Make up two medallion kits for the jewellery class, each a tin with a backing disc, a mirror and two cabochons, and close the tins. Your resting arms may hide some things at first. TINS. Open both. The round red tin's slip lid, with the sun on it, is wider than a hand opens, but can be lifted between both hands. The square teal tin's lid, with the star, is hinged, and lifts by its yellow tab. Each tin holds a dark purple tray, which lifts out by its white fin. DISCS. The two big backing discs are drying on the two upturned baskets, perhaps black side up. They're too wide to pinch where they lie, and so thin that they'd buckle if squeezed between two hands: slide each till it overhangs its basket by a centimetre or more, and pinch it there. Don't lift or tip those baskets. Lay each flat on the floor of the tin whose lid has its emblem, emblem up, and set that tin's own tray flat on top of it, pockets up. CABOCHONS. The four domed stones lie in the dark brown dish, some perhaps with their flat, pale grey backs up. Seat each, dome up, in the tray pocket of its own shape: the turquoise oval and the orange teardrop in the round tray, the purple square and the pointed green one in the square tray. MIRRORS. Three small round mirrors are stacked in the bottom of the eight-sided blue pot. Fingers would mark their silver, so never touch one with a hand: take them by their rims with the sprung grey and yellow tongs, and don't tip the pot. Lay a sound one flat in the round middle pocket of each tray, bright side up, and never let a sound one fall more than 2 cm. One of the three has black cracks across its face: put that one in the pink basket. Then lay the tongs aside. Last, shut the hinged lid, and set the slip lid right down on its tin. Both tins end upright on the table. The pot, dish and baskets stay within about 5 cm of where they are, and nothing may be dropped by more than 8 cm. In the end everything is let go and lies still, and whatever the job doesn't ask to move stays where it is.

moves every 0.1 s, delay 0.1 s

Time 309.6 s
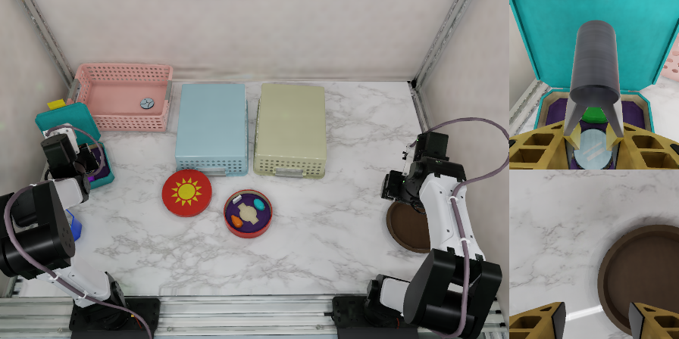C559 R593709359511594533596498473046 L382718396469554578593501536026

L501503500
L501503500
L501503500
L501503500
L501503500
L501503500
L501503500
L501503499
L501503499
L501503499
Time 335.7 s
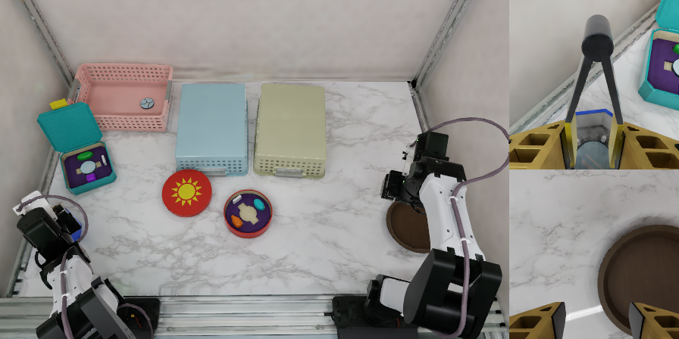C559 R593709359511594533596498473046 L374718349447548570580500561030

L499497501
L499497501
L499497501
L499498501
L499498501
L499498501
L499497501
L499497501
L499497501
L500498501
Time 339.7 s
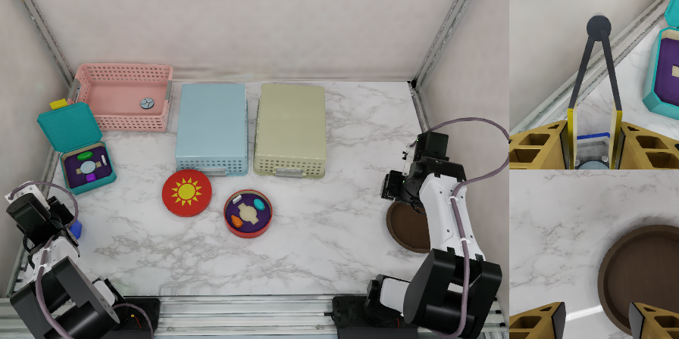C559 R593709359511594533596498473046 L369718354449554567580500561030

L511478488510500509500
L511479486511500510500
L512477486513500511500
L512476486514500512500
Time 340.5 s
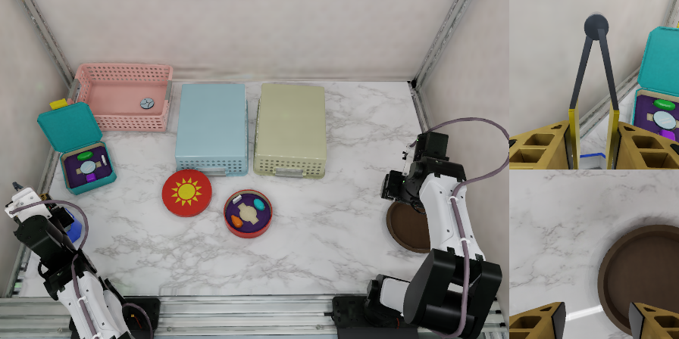C559 R593709359511594533596498473046 L375696348440518578579503561026

L501505497
L501503498
L501501498
hold
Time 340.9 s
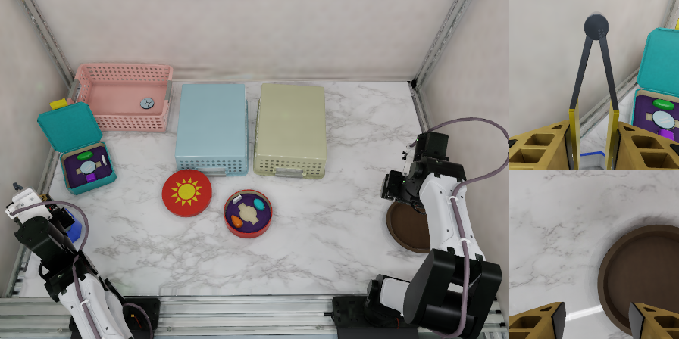C559 R593709359511594533596498473046 L375696348440520577579503561026

L500498499
L500498499
L499498499
L499497500
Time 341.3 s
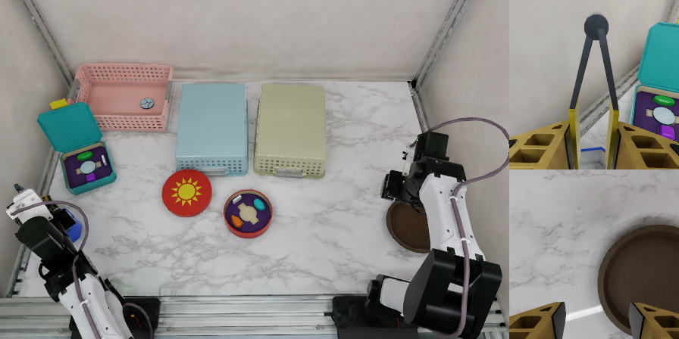C559 R593709359511594533596498473046 L375698347440521577579503561026

L499497500
L499497500
L500496500
L500497500
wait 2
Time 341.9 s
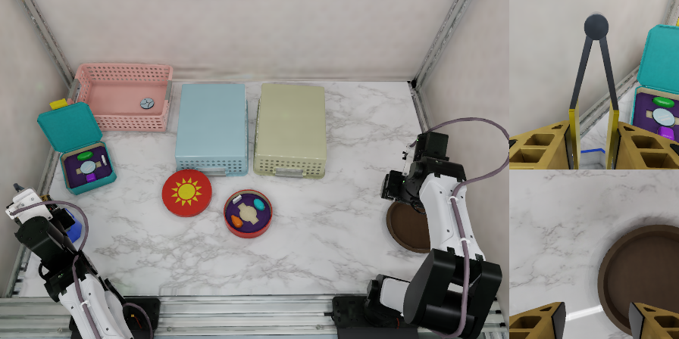C559 R593709359511594533596498473046 L375697347440521577579503561026

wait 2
L501494498497500497500
L502488496494500494500
L505479497493501494500
L508480497493502495500
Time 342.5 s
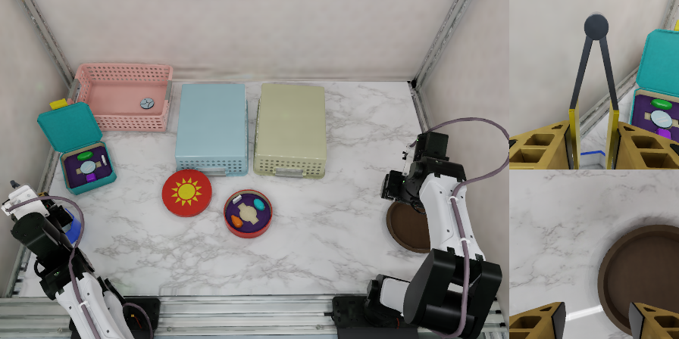C559 R593709359511594533596498473046 L375691347440522577579503561026

L516504496488505491500
L522524495483508487500
L526537493479510485500
L528541493477512485500
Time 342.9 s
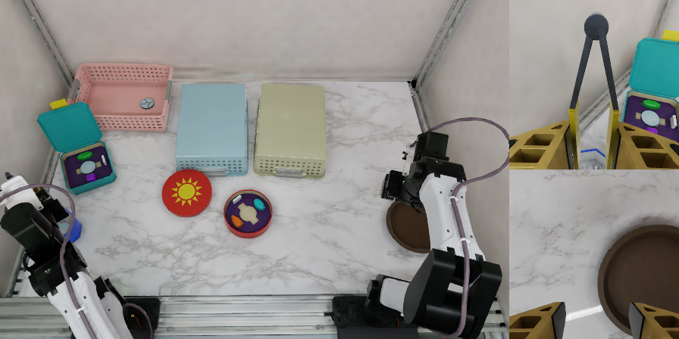C559 R593709359511594533596498473046 L379686346444529577581503558026

L533542493475515484500
L536545493473516484500
L540549492470518483500
L543552490467519483500
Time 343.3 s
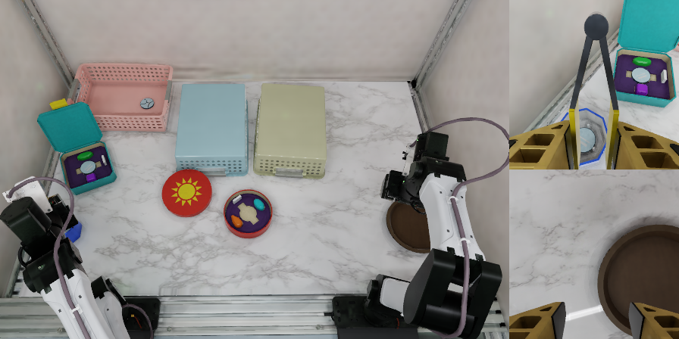C559 R593709359511594533596498473046 L386694345457552574587504549026

L543551490466520484500
L541548490466520486500
L539546491466519489500
L537545491467518491500
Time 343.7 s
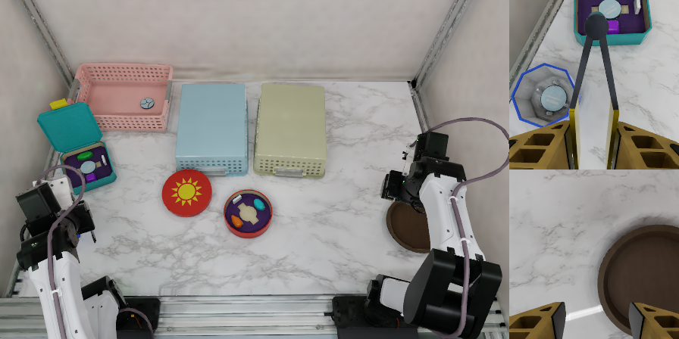C559 R593709359511594533596498473046 L400707345480577561596502528026

L537545489466518493500
L536545487465517494500
L532545486468516495500
L528545485470513496500
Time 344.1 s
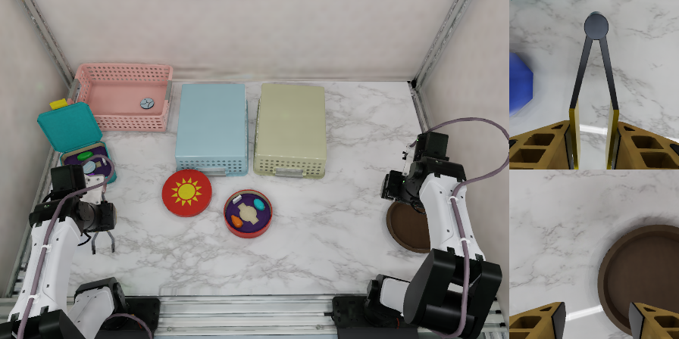C559 R593709359511594533596498473046 L413721345498594535600500504026

L517535483479507498500
L508522485487503499500
L501512488493499500500
L500510489494498500500
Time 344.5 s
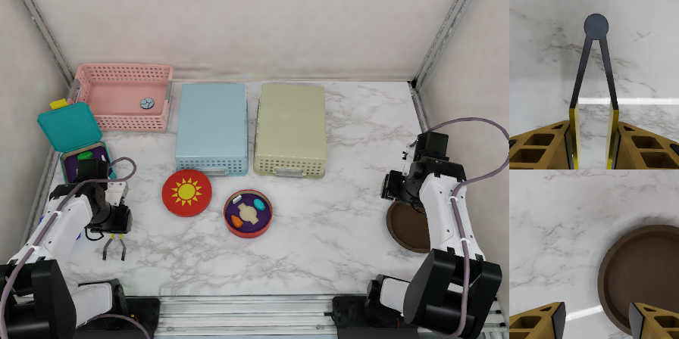C559 R593709359511594533596498473046 L419730343504598517600497494026

L500510489494499500500
L500510489494499500500
L501510489494499500500
L501510489494499500500
L501509489495499500500
L501508490496499500500
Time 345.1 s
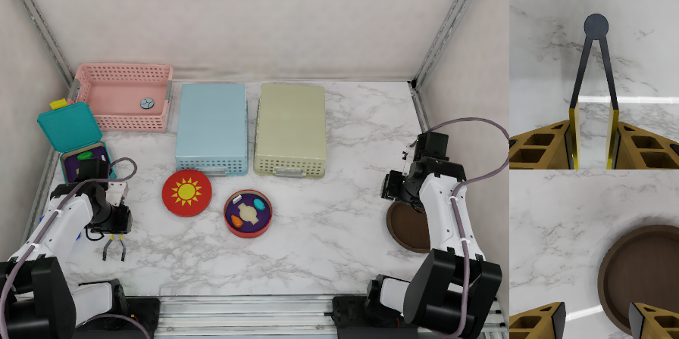C559 R593709359511594533596498473046 L419731343503599516600498495026

L501507491496499499500
L501505493497500499500
L500502496
L500501496
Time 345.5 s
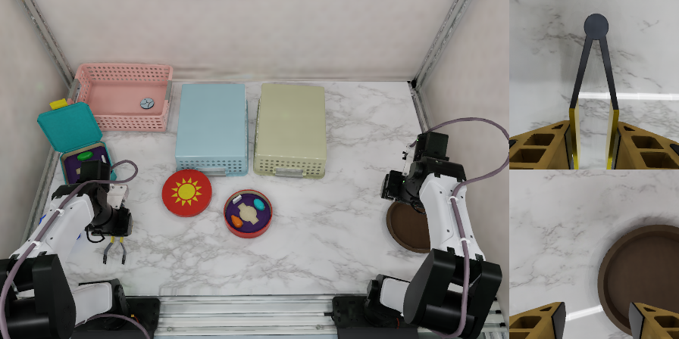C559 R593709359511594533596498473046 L419732341503599514600498495026

L500501497
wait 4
L501506501499500500500
L501513502498501500500
L501519501493501499500
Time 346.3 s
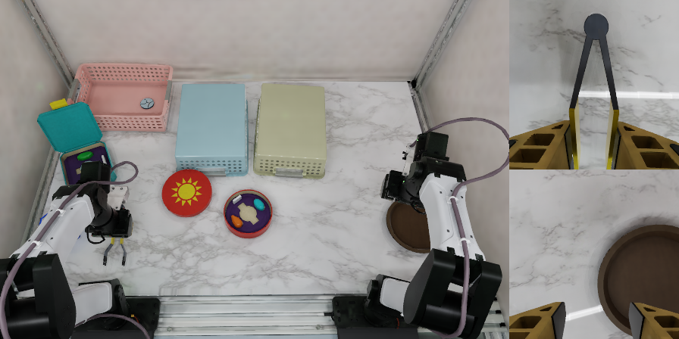C559 R593709359511594533596498473046 L419733340503599512600497496026

L500522502489500499500
L500517506490500499500
L499511510493500499500
L498501515
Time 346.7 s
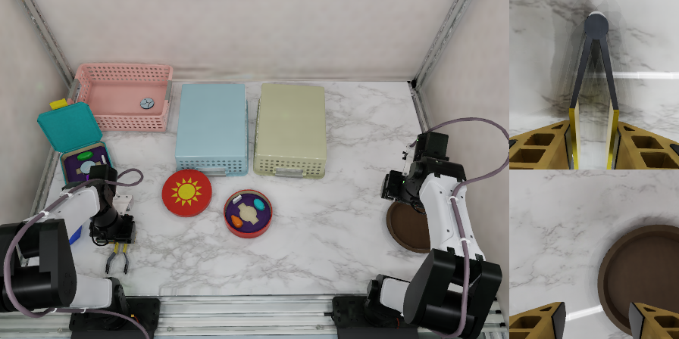C559 R593709359511594533596498473046 L419741336505600496600495496026

L498497515
L499496513503501501524
L500496511503501501524
L499496511503500500514
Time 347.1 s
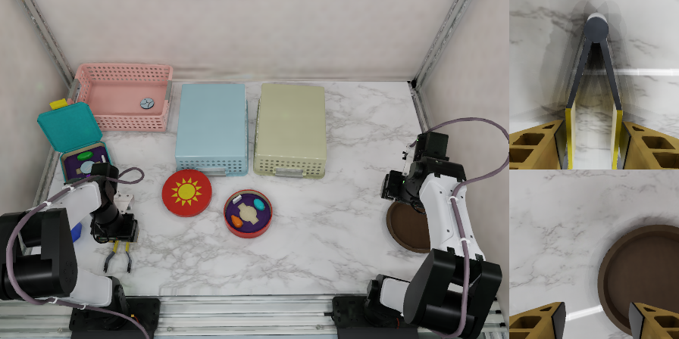C559 R593709359511594533596498473046 L419742337505600494600495496042

L499496511503500500500
L499497510
L500498506
hold
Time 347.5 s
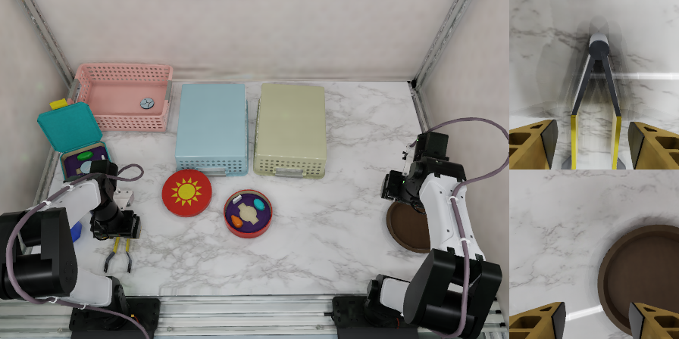C559 R593709359511594533596498473046 L419741340505600497600495496049

hold
L500490500507500501500
L500480500514500502500
L500472496520500502500
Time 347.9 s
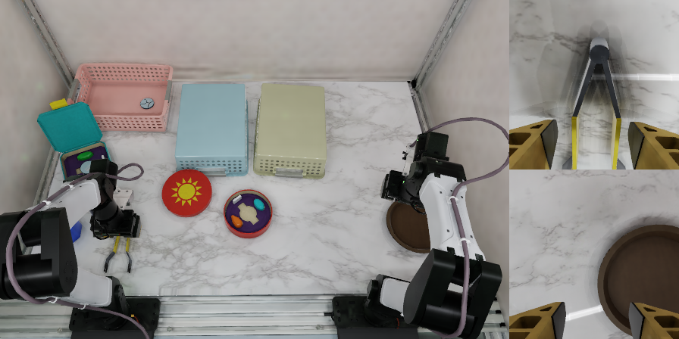C559 R593709359511594533596498473046 L419740341504600500600496496049

L501471489521500503500
L502483476501500501500
L502493466480499500500
L502498466467499499508
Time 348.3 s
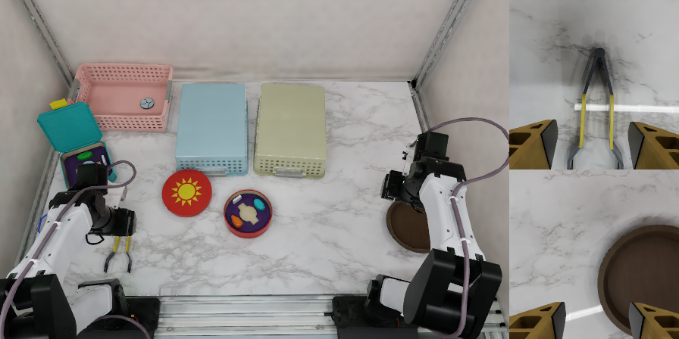C559 R593709359511594533596498473046 L419730342502598520600499495049

L502494472465499499508
L500491477468499500507
L500489479469499501500
L499495483472499502500
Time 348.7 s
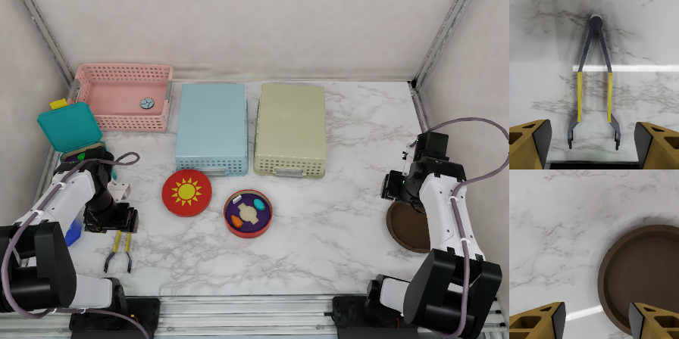C559 R593709359511594533596498473046 L419730339505599491600495495058

L499500486474499502500
L499503485482499502500
L499503484488499502500
L500499482491499502500
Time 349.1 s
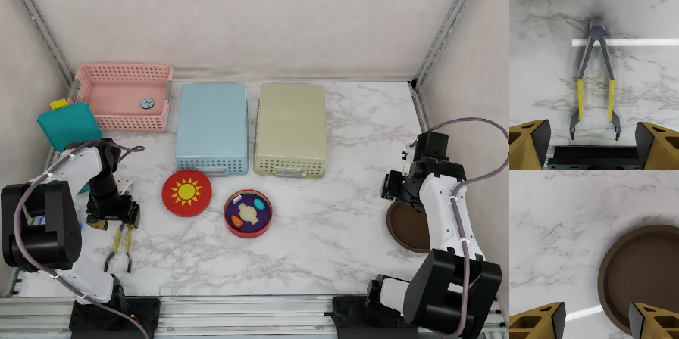C559 R593709359511594533596498473046 L419731340505596474600494496059

L500498483492499502500
L500498483492499502500
L500498483492499502500
L500498483492499502500
L500498483492499502500
L500498484493499501500
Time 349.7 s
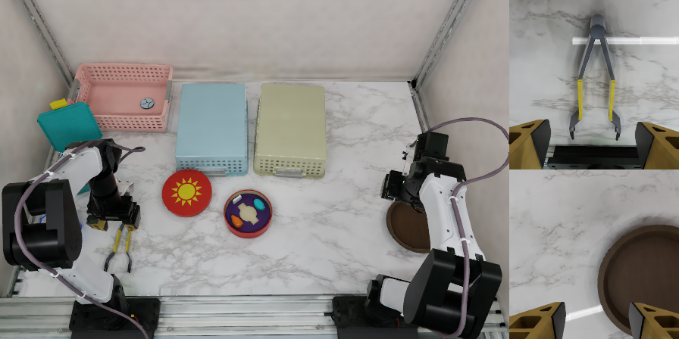C559 R593709359511594533596498473046 L419732339504596472600495496059

L500498486494499501500
L500499489496500501500
L500500492
L500501495
